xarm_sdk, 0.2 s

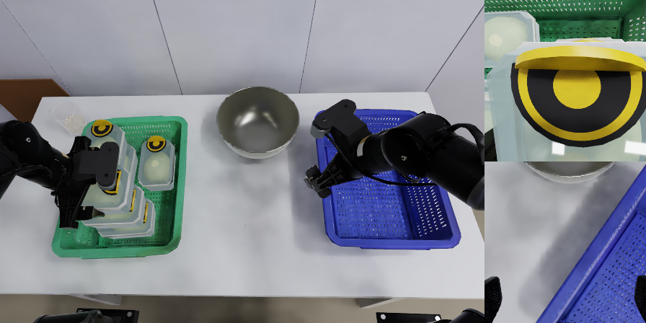R 287 -139 206, 34 24 -91, 58 -82 0, 100. L 239 303 196, 16 -9 -98, -99 -5 -15, 79. Camera 1 5 728, 50 4 -87, 2 -100 -4
right.set_servo_cartesian([286.7, -138.6, 205.9, -180.0, -24.5, 35.3])
right.set_gripper_position(850)
left.set_servo_cartesian([238.6, 303.2, 196.2, -171.2, -5.4, -88.0])
left.set_gripper_position(673)

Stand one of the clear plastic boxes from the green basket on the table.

right.set_servo_cartesian([286.8, -138.8, 206.0, -180.0, -24.5, 35.3])
left.set_servo_cartesian([237.1, 304.3, 198.1, -172.1, -4.9, -87.9])
left.set_gripper_position(577)
